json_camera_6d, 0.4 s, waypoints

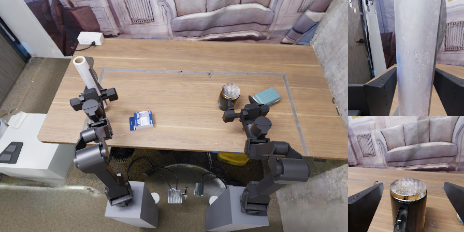R 288 -71 907, -17 -85 50, 99 -15 7, 85. L -358 -129 913, -34 -82 45, 94 -29 17, 42. Camera 903, -1 -51 -86
{"right": {"position": [0.288, -0.071, 0.907], "rotation": [-0.016, -0.500, -0.866, 0.986, -0.151, 0.069], "gripper": 0.085}, "left": {"position": [-0.358, -0.129, 0.913], "rotation": [0.010, -0.485, -0.875, 0.941, -0.291, 0.173], "gripper": 0.042}}

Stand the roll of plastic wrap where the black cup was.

{"right": {"position": [0.288, -0.071, 0.907], "rotation": [-0.016, -0.499, -0.866, 0.986, -0.151, 0.069], "gripper": 0.086}, "left": {"position": [-0.358, -0.122, 0.922], "rotation": [0.008, -0.485, -0.874, 0.941, -0.292, 0.171], "gripper": 0.000}}
